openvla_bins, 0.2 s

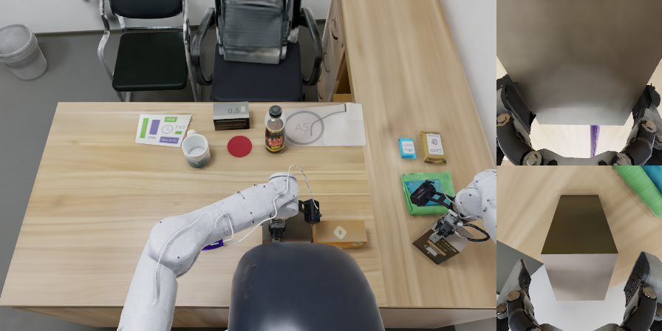R 567 179 1100, 3 47 88, 73 -61 30, 110. L 85 187 1177, 0 46 89, -1 89 -46, 113. Camera 1214, -2 -46 -89

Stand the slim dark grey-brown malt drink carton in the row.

128 130 132 128 128 128 193 128 128 128 128 128 128 153
